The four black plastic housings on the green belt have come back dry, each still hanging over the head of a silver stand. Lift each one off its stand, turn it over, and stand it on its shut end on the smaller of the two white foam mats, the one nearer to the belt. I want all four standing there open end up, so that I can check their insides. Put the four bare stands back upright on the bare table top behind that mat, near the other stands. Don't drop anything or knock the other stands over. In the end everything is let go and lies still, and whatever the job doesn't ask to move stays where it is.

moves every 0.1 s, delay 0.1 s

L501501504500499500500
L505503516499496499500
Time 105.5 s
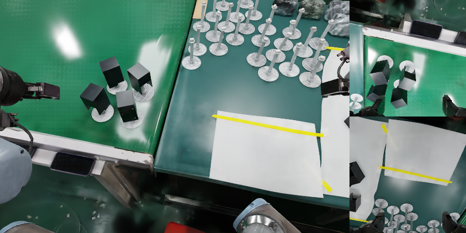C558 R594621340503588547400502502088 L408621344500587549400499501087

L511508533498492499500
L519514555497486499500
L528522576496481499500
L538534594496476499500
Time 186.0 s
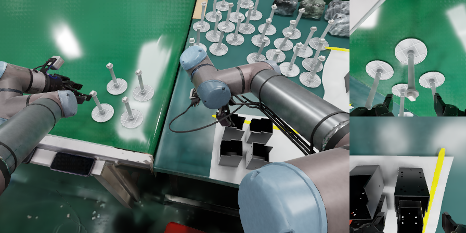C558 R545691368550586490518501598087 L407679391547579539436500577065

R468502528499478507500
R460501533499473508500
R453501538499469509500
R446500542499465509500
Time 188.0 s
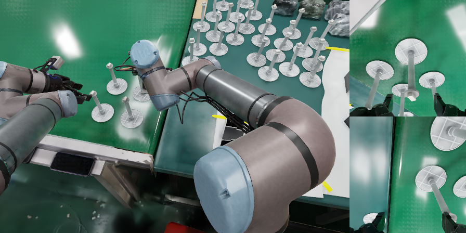C558 R470682413496585552400493503087 L407679391547579539436500577065

R453484507511474496500
R462487505509479497500
R473490503507485498500
R482493502504491498500
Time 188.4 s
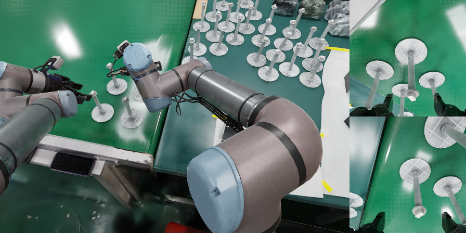C558 R458678415487580558402498480087 L407679391547579539436500577065

R489495501503495499500
R494497501501497499500
R497498501
R498499501
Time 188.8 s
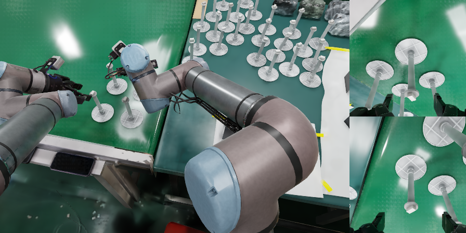C558 R455677416484579559403500474087 L407679391547579539436500577065

hold
hold
hold
hold
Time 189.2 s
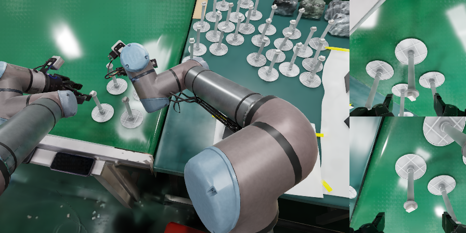C558 R455677416484579559404500473087 L407679391547579539436500577065

hold
R500502501500500501478 L502502501
R500505503500500500478 L503505503
R499509506500500500478 L506509505
R499514509 L509513507
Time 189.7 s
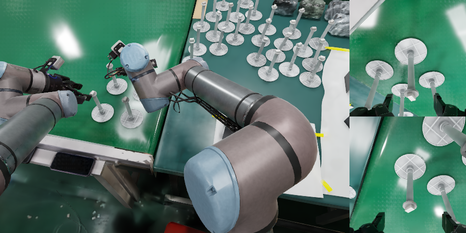C558 R454677416484579559404500473082 L408679391547579540436500577065

R498516512501501500488 L511516509
R498518513 L512518510
R498519514 L513519510
R498520514 L513519510
